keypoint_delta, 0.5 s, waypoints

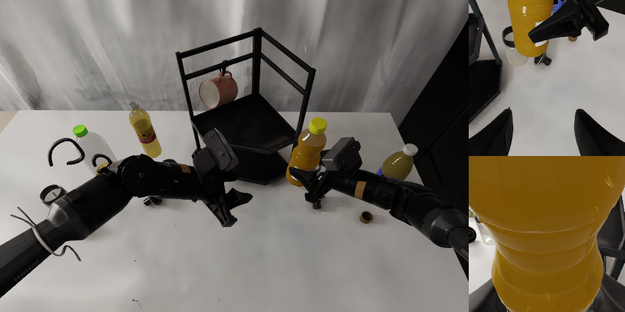R 143 495 364, -69 33 64, 68 0 73, 61. L -3 452 277, 70 65 30, 40 0 -92, 52. Camera 717, -2 79 62, 100 3 0

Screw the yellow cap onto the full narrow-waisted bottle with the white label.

R553482591650499623620499516 L500499500502500498498499506
